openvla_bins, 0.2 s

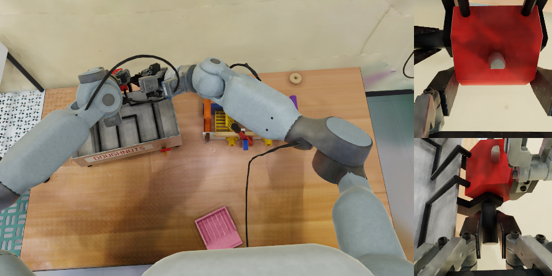R -226 -180 977, -80 -10 59, -17 -90 -39, 16. L -287 -194 963, -17 -36 92, -97 23 -9, 64. Camera 965, 0 -38 -92

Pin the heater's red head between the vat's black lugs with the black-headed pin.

129 128 129 128 129 128 0 128 128 128 128 128 128 75
